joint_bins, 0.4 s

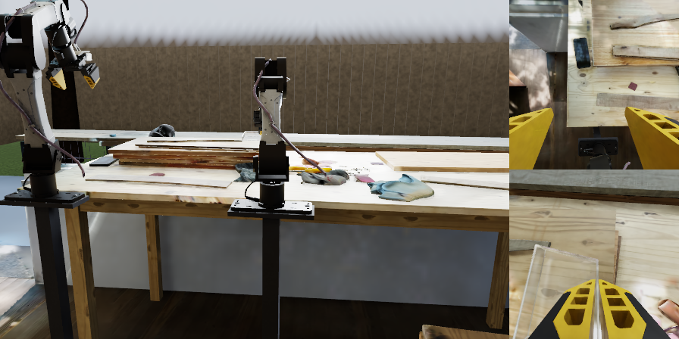R joints 8 137 124 -38 -2 0, 609 -222 114, 61 12 -78, 15 -99 -4, 2. L joints 13 77 97 -83 7 10, 278 354 305, 47 -1 -88, 2 -100 2, 94. Camera -956 -406 326, 96 14 -22, 14 -99 0

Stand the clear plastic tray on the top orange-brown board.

128 128 128 127 128 129 0 128 128 128 128 128 128 255
